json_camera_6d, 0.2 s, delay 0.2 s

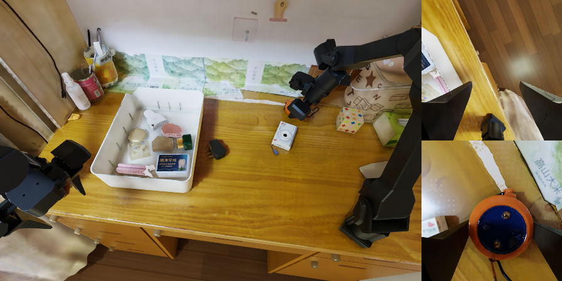R 300 -107 757, -23 40 89, 67 -60 44, 78. L -275 124 409, 22 68 70, -53 68 -50, 70. Camera 566, 0 -59 -81
{"right": {"position": [0.300, -0.107, 0.757], "rotation": [-0.706, -0.695, 0.131, 0.670, -0.597, 0.441], "gripper": 0.078}, "left": {"position": [-0.275, 0.124, 0.409], "rotation": [0.815, 0.261, -0.517, -0.535, 0.684, -0.497], "gripper": 0.070}}

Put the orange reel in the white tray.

{"right": {"position": [0.297, -0.115, 0.746], "rotation": [-0.706, -0.696, 0.130, 0.670, -0.598, 0.439], "gripper": 0.037}, "left": {"position": [-0.275, 0.124, 0.409], "rotation": [0.815, 0.262, -0.517, -0.535, 0.684, -0.497], "gripper": 0.070}}
